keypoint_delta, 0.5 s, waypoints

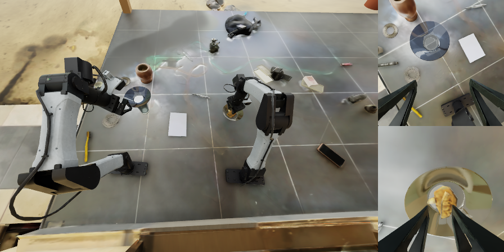R 298 709 475, 2 100 3, 39 2 -92, 42. L -292 489 350, 21 89 41, 90 -1 -45, 98. Camera 750, 3 89 45, 100 -3 0

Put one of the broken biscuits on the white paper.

R505509492496502488493499497 L500500500504500498496500502
